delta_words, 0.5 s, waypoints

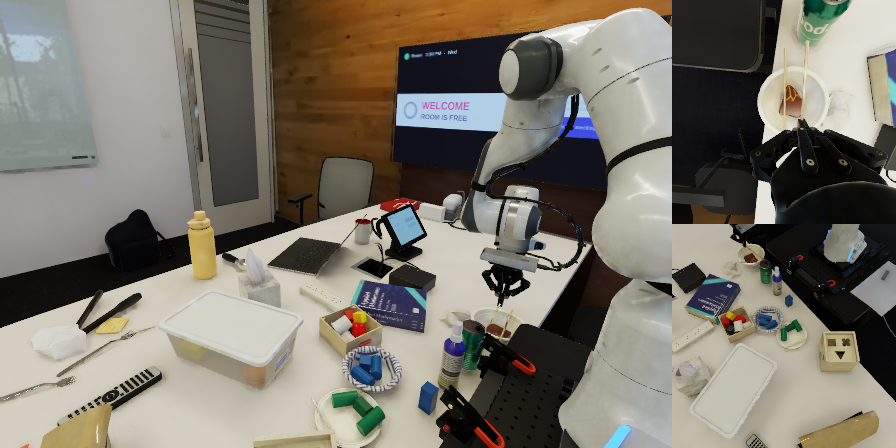R 504 529 839, -2 100 -8, -80 3 60, 3. Camera 642, 1 34 94, 100 -3 0

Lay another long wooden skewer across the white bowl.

R left 2 down 30 away 3 tipaway 1 ccw 1 tipleft 1 close 3
